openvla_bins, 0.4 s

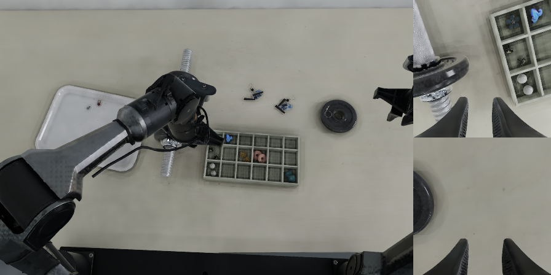R 442 -47 815, 2 33 94, 93 33 -14, 26. L -38 2 783, 6 30 95, 91 38 -18, 19. Camera 855, -1 -36 -93

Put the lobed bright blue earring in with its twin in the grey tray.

128 128 128 128 128 128 65 41 124 130 121 108 96 72
